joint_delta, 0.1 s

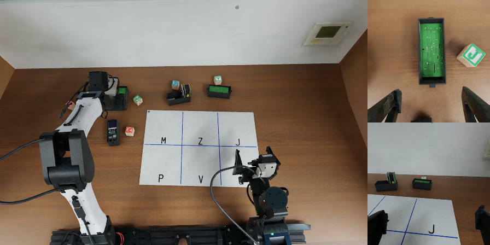R joints 4 1 1 -4 1 0, 243 -238 183, 100 5 -7, 5 -100 0, 96. L joints 2 118 88 -29 1 5, 509 258 82, 50 -1 -86, -4 -100 -1, 63. Camera -6 -3 899, 45 -2 -89, -3 -100 0

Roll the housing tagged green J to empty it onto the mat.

L500557526527502493499
